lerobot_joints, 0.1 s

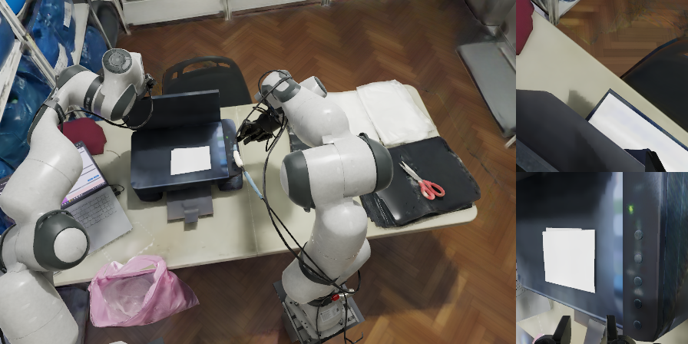R joints 8 5 -25 -130 57 119 -37, 540 -310 248, 22 68 -70, -18 -68 -71, 31. L joints 0 44 -45 -65 49 119 -70, 769 -25 366, 47 -2 -88, 35 -92 20, 89. Camera -142 -60 1281, 45 -20 -87, -42 -91 0
{"right_j1.pos": 8.4, "right_j2.pos": 4.7, "right_j3.pos": -24.9, "right_j4.pos": -129.7, "right_j5.pos": 56.7, "right_j6.pos": 118.6, "right_j7.pos": -37.2, "right_grip.pos": 35, "left_j1.pos": 0.3, "left_j2.pos": 44.0, "left_j3.pos": -45.0, "left_j4.pos": -64.8, "left_j5.pos": 48.6, "left_j6.pos": 118.9, "left_j7.pos": -70.0, "left_grip.pos": 99}

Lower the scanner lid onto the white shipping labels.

{"right_j1.pos": 8.2, "right_j2.pos": 3.6, "right_j3.pos": -24.7, "right_j4.pos": -130.3, "right_j5.pos": 56.1, "right_j6.pos": 118.7, "right_j7.pos": -36.6, "right_grip.pos": 35, "left_j1.pos": 0.3, "left_j2.pos": 44.0, "left_j3.pos": -45.0, "left_j4.pos": -64.8, "left_j5.pos": 48.6, "left_j6.pos": 118.9, "left_j7.pos": -70.0, "left_grip.pos": 99}
